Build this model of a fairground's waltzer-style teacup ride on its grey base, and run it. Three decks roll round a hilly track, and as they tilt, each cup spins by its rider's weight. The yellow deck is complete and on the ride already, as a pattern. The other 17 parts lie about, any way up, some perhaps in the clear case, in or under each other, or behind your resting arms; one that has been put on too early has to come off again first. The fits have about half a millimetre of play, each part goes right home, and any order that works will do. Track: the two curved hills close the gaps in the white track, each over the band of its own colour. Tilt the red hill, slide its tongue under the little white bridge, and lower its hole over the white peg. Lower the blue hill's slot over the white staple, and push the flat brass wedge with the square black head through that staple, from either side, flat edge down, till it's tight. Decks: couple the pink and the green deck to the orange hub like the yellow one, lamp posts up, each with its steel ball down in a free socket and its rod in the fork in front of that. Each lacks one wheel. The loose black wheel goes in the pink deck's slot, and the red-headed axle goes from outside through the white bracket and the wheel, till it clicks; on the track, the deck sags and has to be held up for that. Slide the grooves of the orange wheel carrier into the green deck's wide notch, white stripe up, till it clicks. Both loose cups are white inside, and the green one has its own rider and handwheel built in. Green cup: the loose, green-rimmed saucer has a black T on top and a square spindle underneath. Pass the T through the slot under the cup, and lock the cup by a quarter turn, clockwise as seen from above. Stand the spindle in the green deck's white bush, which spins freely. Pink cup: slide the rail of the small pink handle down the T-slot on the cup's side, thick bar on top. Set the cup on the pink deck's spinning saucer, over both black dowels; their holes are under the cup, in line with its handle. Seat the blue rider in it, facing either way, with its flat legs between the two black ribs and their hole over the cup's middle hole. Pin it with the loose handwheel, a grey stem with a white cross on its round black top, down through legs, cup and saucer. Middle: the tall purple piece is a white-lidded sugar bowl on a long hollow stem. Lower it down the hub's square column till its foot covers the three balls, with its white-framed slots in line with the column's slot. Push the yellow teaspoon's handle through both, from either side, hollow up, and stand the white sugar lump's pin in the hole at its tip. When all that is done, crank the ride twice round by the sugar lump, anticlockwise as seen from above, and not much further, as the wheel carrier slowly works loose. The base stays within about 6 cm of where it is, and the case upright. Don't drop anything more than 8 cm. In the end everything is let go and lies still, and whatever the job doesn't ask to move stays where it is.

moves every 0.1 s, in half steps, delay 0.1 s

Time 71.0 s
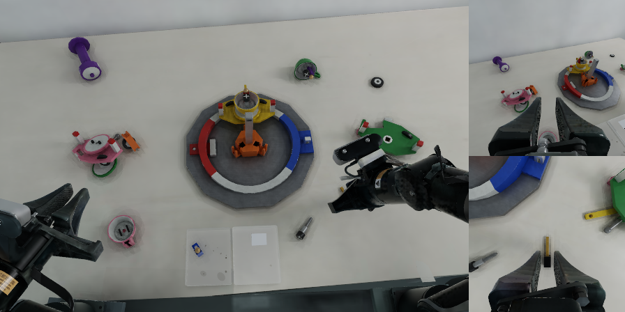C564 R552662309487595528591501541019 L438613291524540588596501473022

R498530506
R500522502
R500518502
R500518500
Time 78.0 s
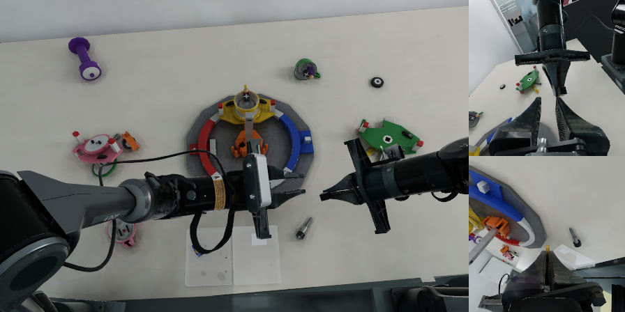C564 R537650305432573509527536411005 L523637303594529520510534406022

R485472513491514520497
R487472513493512520497
R487472515493512518497
R487474515493512518497
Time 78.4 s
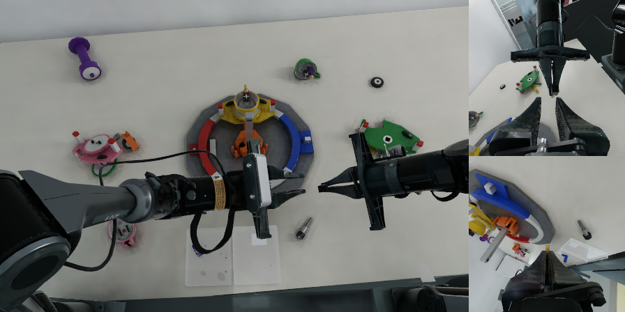C564 R536647306428568512516534407005 L523637303594528520510534406022

R487476513493510516497
R490480509495506514497
R492484506498502510497
R494486504500500508497
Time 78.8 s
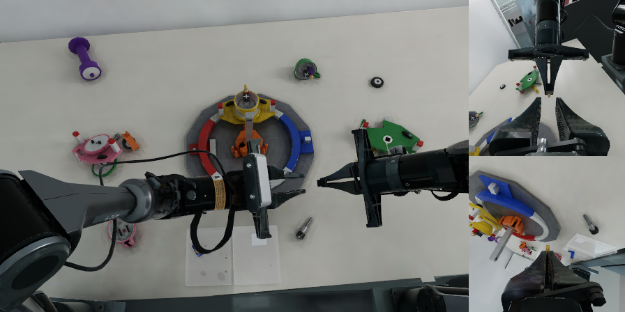C564 R535646308426565515510532406005 L523637303594528520510534406022

R494488504500500506497
R492488504500500506497
R494488502
R496492502
